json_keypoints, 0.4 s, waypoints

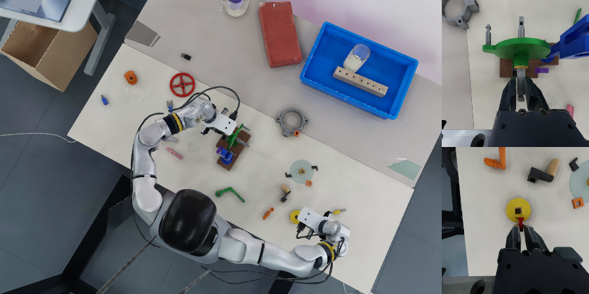R 165 -336 35, 4 42 -91, 99 -11 -1, 7. L 327 40 80, -5 -48 -88, -99 13 -2, 12. Camera 49 -72 1468, 16 7 -98, 40 -91 0
{"right": {"points": [160.8, -386.3, 143.9, 151.9, -334.2, 35.3, 179.1, -337.3, 35.1]}, "left": {"points": [332.6, 97.4, 185.7, 311.2, 42.2, 80.1, 342.9, 38.2, 80.6]}}

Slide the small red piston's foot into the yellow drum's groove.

{"right": {"points": [161.0, -384.1, 144.2, 153.5, -335.0, 34.5, 173.4, -336.0, 34.6]}, "left": {"points": [332.6, 97.3, 185.5, 317.3, 41.4, 79.9, 337.1, 38.9, 80.3]}}
